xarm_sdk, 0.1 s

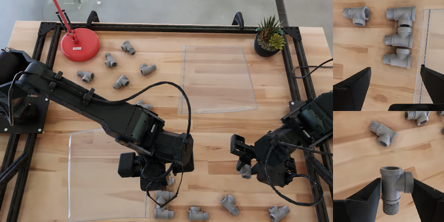R -172 -204 91, -27 33 -90, 29 92 25, 35. L -188 20 81, -29 -23 -93, -6 97 -22, 62. Camera -289 18 749, 39 -1 -92, 1 -100 1
right.set_servo_cartesian([-172.0, -204.0, 90.9, 164.3, -20.5, 168.3])
right.set_gripper_position(375)
left.set_servo_cartesian([-188.2, 20.2, 80.6, -166.5, -17.4, 179.6])
left.set_gripper_position(665)

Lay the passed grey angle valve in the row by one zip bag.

right.set_servo_cartesian([-164.1, -174.9, 113.3, 144.2, -17.8, 186.1])
right.set_gripper_position(0)
left.set_servo_cartesian([-178.2, 25.2, 99.2, -151.4, -21.4, 181.0])
left.set_gripper_position(661)
